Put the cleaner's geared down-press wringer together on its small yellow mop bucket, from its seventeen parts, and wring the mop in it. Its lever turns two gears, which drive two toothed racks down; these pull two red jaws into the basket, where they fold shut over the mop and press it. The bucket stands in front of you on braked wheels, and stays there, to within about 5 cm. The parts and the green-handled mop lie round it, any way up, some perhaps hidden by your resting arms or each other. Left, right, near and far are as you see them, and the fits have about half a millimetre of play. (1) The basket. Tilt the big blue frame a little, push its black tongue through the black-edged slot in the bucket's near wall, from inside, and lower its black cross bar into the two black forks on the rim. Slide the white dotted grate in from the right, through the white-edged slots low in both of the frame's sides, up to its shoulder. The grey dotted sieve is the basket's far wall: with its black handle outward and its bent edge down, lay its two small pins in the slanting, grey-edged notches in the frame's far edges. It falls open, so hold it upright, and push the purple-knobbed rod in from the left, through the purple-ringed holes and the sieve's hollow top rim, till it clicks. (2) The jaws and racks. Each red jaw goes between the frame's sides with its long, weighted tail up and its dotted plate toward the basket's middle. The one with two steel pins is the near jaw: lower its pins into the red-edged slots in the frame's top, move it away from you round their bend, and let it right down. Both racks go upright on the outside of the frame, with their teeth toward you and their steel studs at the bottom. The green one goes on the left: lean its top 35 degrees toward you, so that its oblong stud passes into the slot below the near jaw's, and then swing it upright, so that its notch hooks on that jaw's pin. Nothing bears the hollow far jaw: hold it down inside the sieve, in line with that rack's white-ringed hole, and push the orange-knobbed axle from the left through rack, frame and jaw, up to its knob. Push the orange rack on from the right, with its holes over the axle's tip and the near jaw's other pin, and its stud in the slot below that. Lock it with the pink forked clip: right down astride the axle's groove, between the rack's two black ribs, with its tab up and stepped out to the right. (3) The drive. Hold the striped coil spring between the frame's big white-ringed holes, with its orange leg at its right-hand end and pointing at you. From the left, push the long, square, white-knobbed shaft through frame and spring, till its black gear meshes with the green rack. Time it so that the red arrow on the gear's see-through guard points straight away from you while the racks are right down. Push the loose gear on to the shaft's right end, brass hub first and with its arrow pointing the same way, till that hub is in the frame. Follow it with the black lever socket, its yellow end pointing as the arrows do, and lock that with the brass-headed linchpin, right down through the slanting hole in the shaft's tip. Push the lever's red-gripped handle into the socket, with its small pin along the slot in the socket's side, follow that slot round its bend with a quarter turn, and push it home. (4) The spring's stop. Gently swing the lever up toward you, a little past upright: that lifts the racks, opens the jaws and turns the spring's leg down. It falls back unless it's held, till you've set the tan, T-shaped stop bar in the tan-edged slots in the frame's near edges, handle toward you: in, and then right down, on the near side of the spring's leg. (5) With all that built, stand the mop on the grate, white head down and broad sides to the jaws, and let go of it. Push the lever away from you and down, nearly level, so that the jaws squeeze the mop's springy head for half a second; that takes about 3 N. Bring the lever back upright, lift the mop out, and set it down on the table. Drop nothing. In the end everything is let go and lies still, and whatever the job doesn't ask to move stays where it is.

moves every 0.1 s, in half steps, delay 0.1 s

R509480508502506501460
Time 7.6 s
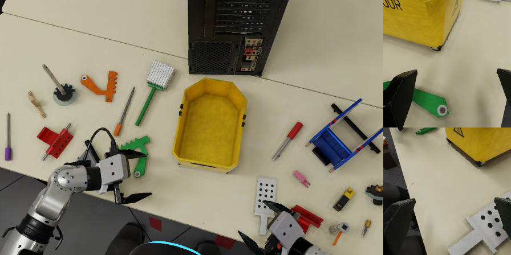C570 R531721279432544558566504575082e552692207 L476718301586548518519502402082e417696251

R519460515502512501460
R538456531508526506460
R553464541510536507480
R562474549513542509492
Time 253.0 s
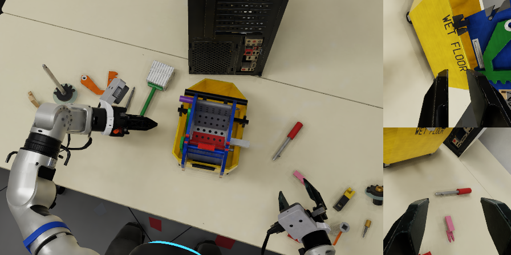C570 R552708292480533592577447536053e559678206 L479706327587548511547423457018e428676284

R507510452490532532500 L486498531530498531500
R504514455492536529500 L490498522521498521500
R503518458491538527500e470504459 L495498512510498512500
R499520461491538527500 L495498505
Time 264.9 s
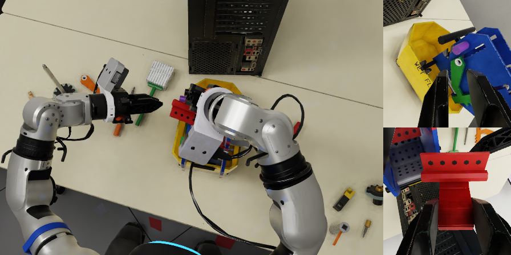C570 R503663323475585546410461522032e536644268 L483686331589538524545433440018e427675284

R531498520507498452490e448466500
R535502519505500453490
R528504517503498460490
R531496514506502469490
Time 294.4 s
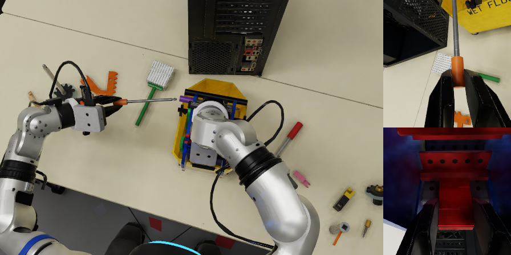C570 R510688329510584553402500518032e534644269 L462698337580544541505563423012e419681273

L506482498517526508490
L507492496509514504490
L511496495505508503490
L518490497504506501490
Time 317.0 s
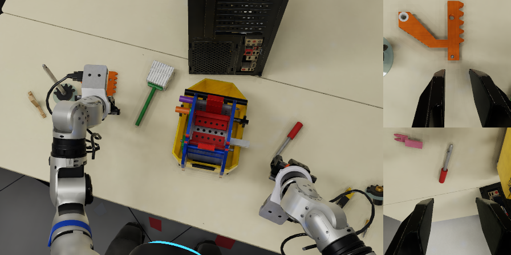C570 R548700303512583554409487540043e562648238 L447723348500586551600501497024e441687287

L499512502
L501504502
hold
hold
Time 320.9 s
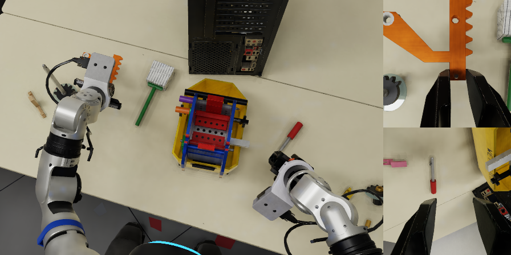C570 R543695303492587549422464551037e562647238 L450711353507577564596513474016e435682287

R463466502491516548500 L537420498532540503490
R463466502493514548500 L538422493530540504490
R463464502493512548500 L540424489530542502490
R464464504491510550500 L541428482528542503490e460466478
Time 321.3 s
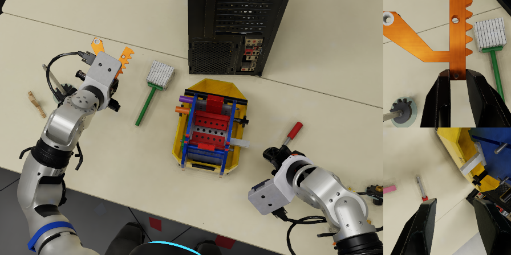C570 R538690303474585545439449560037e561647238 L456700352520567571587522455016e429679284

R466464504491508550500 L540428478527542501490
R466462504492504552500 L544432473525544499490
R466460504492502552500 L546434470523544500490
R468458503494500552500 L543434467525544501490
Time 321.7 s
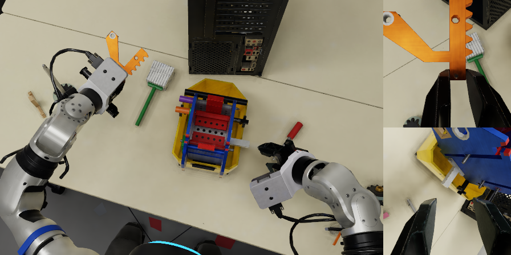C570 R533685303453577542458438566037e561648239 L462691347537559572572530437016e423673281

R470456504496498551500 L540434466525544501490
R472454504496494551500 L538434464526542503490
R474454505498490551500 L538430464525542501490
R476452505500488552500e501530525 L539436460525542501490
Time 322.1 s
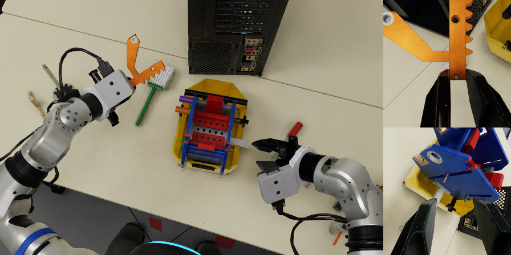C570 R528680303432563538475432569037e562650241 L470683340555554564552538423016e419669277

R478452504502488551500e500534523 L536438457525542501490
R476450505504488551500 L536440452525544501490
R474446505506488550500 L536442450525544501490
R475454501504486551500 L537448448523544502490
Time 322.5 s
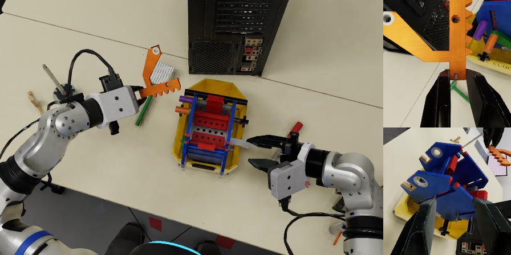C570 R524676304415543530489429570037e561656246 L477677332570550552529547416016e417667275

R477460498504486551500 L534450445523542502490
R476462496506486550500 L534454443521542500490
R474464495506486550500 L535456440521544500490
R473468491505486548500 L534460438519544501490
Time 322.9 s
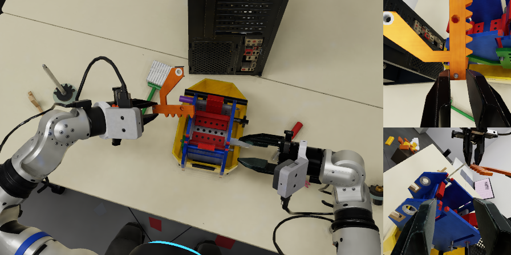C570 R519672303404517522503429570037e560662250 L484672321581547535505554416016e417666274

R473472491507486546500 L533460441519542501490
R484474494507492531500 L520470461514528498490
R484476496506492529500 L517474466512524499490
R486480496504492528500 L516478468512522499490
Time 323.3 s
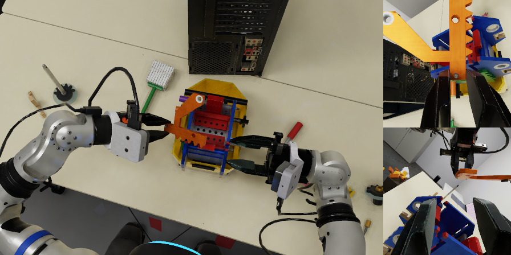C570 R515669301401494514514429569037e559668252 L490668311586547519484560422016e418665276

R486484496502492529500 L518476468512522499490
R491484496502494522500 L514480475510518497490
R487484498503496518500 L507482488505510496490
R483484499504498513500 L501484498505502496490
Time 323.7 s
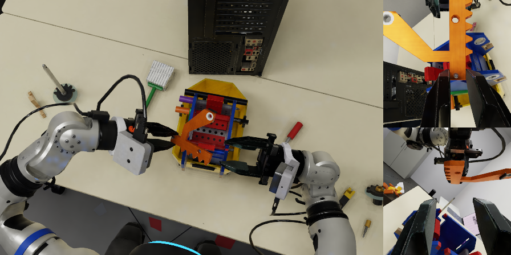C570 R512668300402481510520431570037e557672254 L493667305588547509474563427016e419666277

R483484499501498512500 L499486502
R480492497500496508500 L497486505503498495490
R480494497500494508500 L498484507503498495490
R480494497500496508500 L496484507503498495490
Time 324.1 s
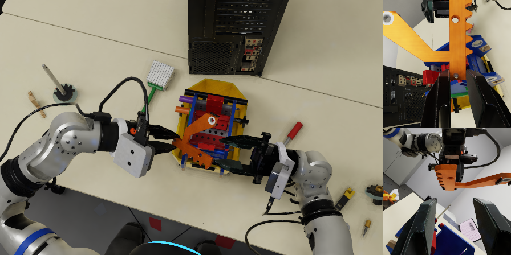C570 R510666300404475509524432569037e556673255 L493667305588548508472563427016e419666277

R485494498500498506500 L497486505
R491496496 L499492502
R495496497e498510499 L499496502
R498496499e498508499
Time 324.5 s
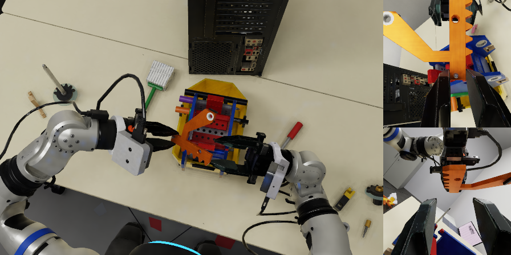C570 R508666300404472508525433570037e556673255 L493665305588546509474565428016e419666277

R498492501
R496492499
hold
hold
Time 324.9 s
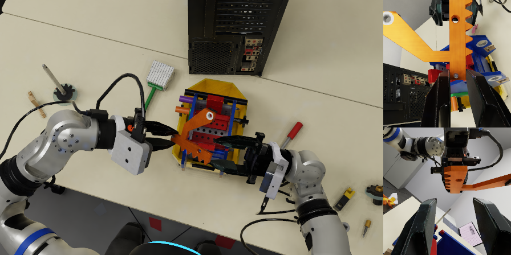C570 R507666300404472507525433569037e556674255 L493665306588546509474565428016e419666277

hold
hold
R486494502
R474492503501500502500
R465494502
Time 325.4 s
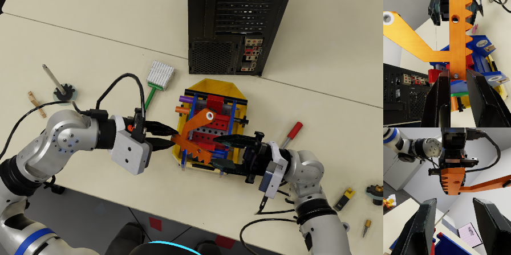C570 R506665300405471508527433569037e556674255 L493665306588546509474565428016e419666277

R475498499
R479498500
R481498499
R482498501
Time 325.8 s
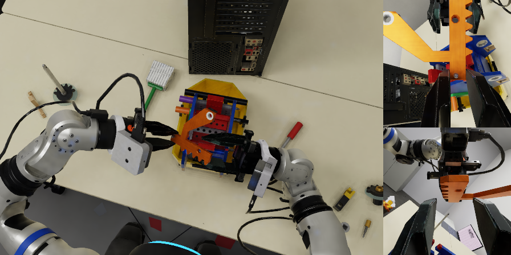C570 R502663301405470508527433569037e555673256 L493665306588546509474565428016e419666277

R481500499
R485500500
R485500500
R484498501
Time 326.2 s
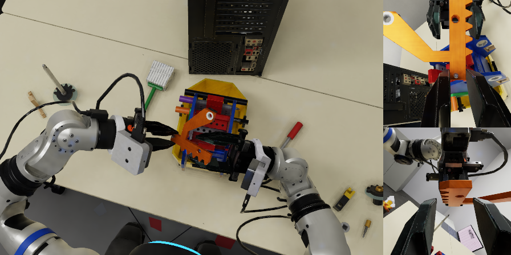C570 R500663301405470508527433569037e555672257 L493665306588546509474565428016e419666277

R487500499
R494502500
R498502499498500501463
R498502499498500501463
